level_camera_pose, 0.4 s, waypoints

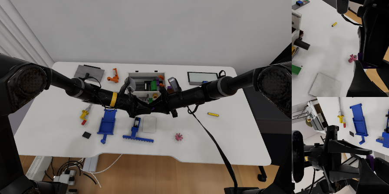R 26 502 277, -88 47 -3, 45 83 -34, 17. L 7 504 273, 91 42 -3, 18 -45 -88, 29. Camera 684, 0 84 54, 100 0 0
R506626319412547497545583466017 L502626318591542497518455412029

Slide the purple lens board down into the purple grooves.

R507625319412547498545583467000 L501626318591542497518455412044
